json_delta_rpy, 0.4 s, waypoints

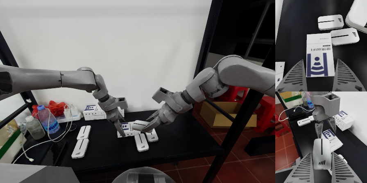R 177 3 151, 20 59 -78, 95 -33 0, 61. L 265 143 37, 10 -32 -94, -99 -16 -5, 103. Base. Camera -241 27 557, 89 4 -46, 5 -100 -1

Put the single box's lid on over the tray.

{"right": {"position": {"x": -0.3, "y": 0.0, "z": -0.3}, "rotation": {"roll": 0.0, "pitch": 0.1, "yaw": 0.0}, "grip": 0.46}, "left": {"position": {"x": 7.6, "y": -32.1, "z": -5.5}, "rotation": {"roll": -0.1, "pitch": -0.2, "yaw": 1.3}, "grip": 0.87}, "base": {"forward": -0.2, "left": 0.1, "turn_left": 0.0}}
